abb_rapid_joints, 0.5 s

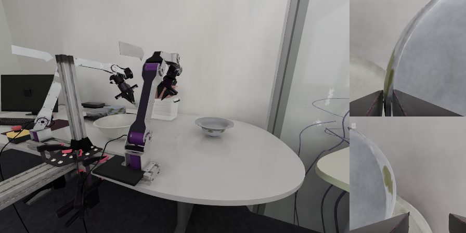R joints 3 118 121 -85 -30 14, 404 -181 228, 5 50 -86, -11 -86 -50, 29. L joints -28 117 107 -59 19 -53, 391 16 188, 17 -46 -87, 33 -81 49, 6. Camera -372 -583 348, 90 36 -27, 37 -93 0
T_ROB_R: MoveAbsJ [3.0,118.3,120.6,-85.2,-30.1,13.5], vmax, fine, tool0;
T_ROB_R: g_MoveTo 28.8;
T_ROB_L: MoveAbsJ [-28.3,116.6,107.5,-59.0,19.2,-53.2], vmax, fine, tool0;
T_ROB_L: g_MoveTo 5.5;

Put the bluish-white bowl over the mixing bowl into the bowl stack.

T_ROB_R: MoveAbsJ [-4.0,101.5,91.9,-61.8,-33.6,30.7], vmax, fine, tool0;
T_ROB_R: g_MoveTo 40.3;
T_ROB_L: MoveAbsJ [-19.9,106.1,93.8,-51.4,16.1,-61.5], vmax, fine, tool0;
T_ROB_L: g_MoveTo 0.0;
